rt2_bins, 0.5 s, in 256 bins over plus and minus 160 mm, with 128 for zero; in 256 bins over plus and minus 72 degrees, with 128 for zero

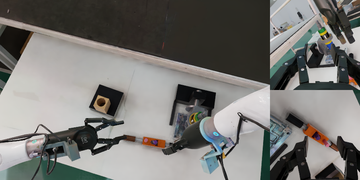R 335 -106 129, -17 29 -94, -66 68 33, 56. L 344 70 230, 40 -92 0, -80 -35 -49, 46. Camera 232 5 931, 34 7 -94, 20 -98 0

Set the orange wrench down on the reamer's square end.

0 135 146 107 123 116 162 105 128 128 128 128 128 128 135
